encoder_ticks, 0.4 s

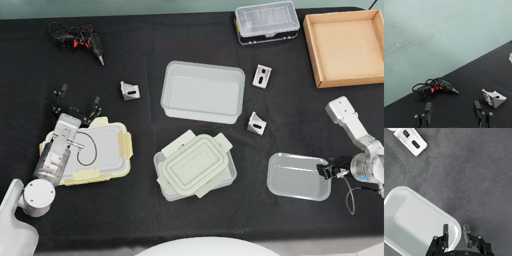R joints 73 75 -96 -104 89 43 -8, 413 -306 56, 34 22 -92, 41 -91 -7, 25. L joints -11 35 25 -81 -15 -6 2, 582 255 103, 96 -25 -12, -28 -90 -34, 70. Camera 107 14 1055, 38 -1 -93, -4 -100 0
2875,2907,955,865,3064,2541,1962,25,1928,2450,2336,1125,1882,1976,2071,70

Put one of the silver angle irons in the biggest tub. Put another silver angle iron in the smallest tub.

2919,2877,976,874,3034,2622,2008,33,1882,2453,2327,1010,1805,2309,2064,70
